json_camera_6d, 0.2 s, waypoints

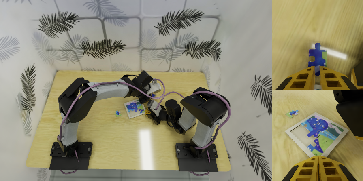R 62 121 903, -79 -10 60, 43 -79 44, 0. L 70 34 912, 46 23 86, 39 82 -43, 7. Camera 866, 0 -48 -88
{"right": {"position": [0.062, 0.121, 0.903], "rotation": [-0.430, -0.603, -0.672, 0.428, -0.791, 0.437], "gripper": 0.000}, "left": {"position": [0.070, 0.034, 0.912], "rotation": [0.799, -0.528, -0.288, 0.386, 0.817, -0.429], "gripper": 0.007}}

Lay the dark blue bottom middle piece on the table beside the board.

{"right": {"position": [0.071, 0.138, 0.914], "rotation": [-0.479, -0.633, -0.607, 0.437, -0.772, 0.461], "gripper": 0.000}, "left": {"position": [0.067, 0.052, 0.934], "rotation": [0.818, -0.518, -0.249, 0.377, 0.811, -0.448], "gripper": 0.002}}
